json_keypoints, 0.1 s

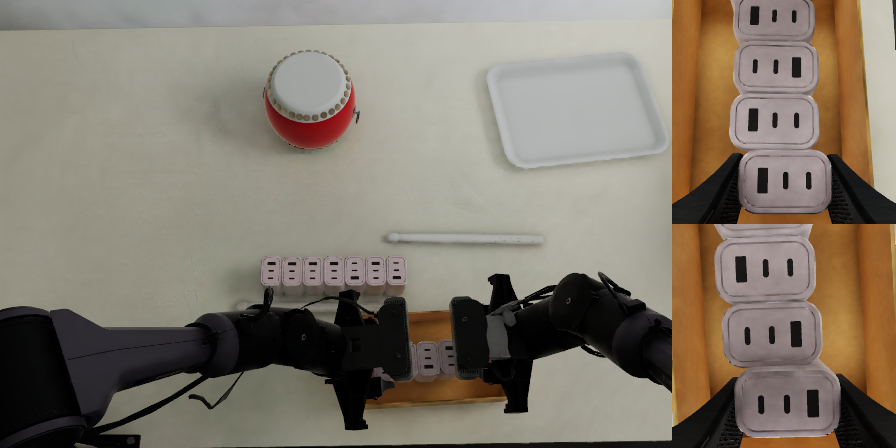R 172 -180 64, -2 33 -94, 100 7 0, 43. L 148 -60 64, 4 -55 -83, -100 -9 1, 43. Camera 17 -13 858, 38 3 -93, 5 -100 -1
{"right": {"points": [174.4, -220.0, 176.7, 140.3, -182.3, 63.5, 203.2, -177.7, 63.7]}, "left": {"points": [143.9, 5.9, 163.7, 117.1, -62.9, 64.0, 179.8, -57.3, 63.2]}}

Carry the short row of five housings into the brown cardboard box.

{"right": {"points": [169.8, -213.8, 164.8, 136.3, -173.4, 53.7, 188.8, -168.7, 52.1]}, "left": {"points": [149.3, -2.4, 155.9, 129.8, -73.6, 57.5, 182.6, -68.3, 57.6]}}
